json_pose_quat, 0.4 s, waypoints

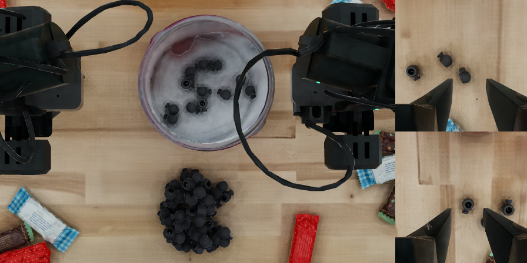R 61 -168 51, -1 21 -98, 100 1 -1, 28. L 56 178 54, -1 -22 -97, -100 0 1, 30. Camera 2 -1 713, 2 -1 -100, 0 -100 1
{"right": {"position": [0.061, -0.168, 0.051], "rotation": [0.079, -0.700, -0.706, -0.073], "gripper": 0.028}, "left": {"position": [0.056, 0.178, 0.054], "rotation": [0.083, 0.703, -0.702, 0.076], "gripper": 0.030}}

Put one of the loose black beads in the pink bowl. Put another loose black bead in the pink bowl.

{"right": {"position": [0.061, -0.173, 0.047], "rotation": [0.076, -0.701, -0.706, -0.070]}, "left": {"position": [0.056, 0.184, 0.047], "rotation": [0.081, 0.704, -0.702, 0.073], "gripper": 0.031}}
